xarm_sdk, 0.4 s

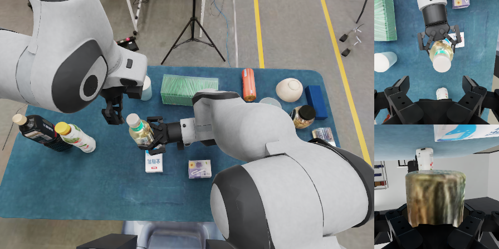R 451 124 133, -19 98 -5, -98 -19 6, 64. L 474 128 337, -1 3 -100, -100 0 1, 84. Camera 230 -57 839, 37 1 -93, 6 -100 1
right.set_servo_cartesian([451.2, 123.7, 132.9, 130.1, 85.4, -128.9])
right.set_gripper_position(636)
left.set_servo_cartesian([474.4, 128.3, 336.7, 179.6, 1.5, -90.3])
left.set_gripper_position(844)

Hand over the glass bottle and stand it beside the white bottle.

right.set_servo_cartesian([471.2, 133.6, 149.3, 32.8, 89.7, -227.5])
right.set_gripper_position(233)
left.set_servo_cartesian([475.4, 125.4, 332.6, 179.7, 0.0, -90.7])
left.set_gripper_position(845)
